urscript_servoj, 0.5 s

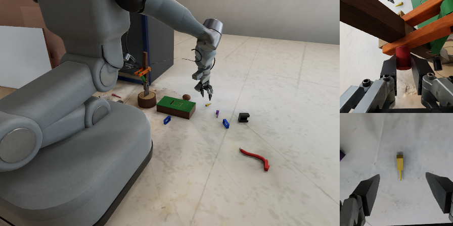R joints -13 49 -52 56 -57 27 -40, 546 -388 70, 23 -11 -97, 44 90 0, 62. L joints -21 -38 108 -107 -14 -3 -15, 413 42 264, 40 -73 -55, -74 10 -67, 18. Camera -670 -640 755, 76 33 -56, 40 -92 0
servoj([-0.2333, 0.8488, -0.9102, 0.9820, -0.9981, 0.4652, -0.7049]) # right
rq_move(99) # right
servoj([-0.3638, -0.6654, 1.8831, -1.8703, -0.2468, -0.0530, -0.2625]) # left
rq_move(211) # left

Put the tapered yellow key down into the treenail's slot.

servoj([-0.2617, 0.9648, -0.9391, 0.7522, -1.0666, 0.4717, -0.5498]) # right
rq_move(169) # right
rq_move(255) # left
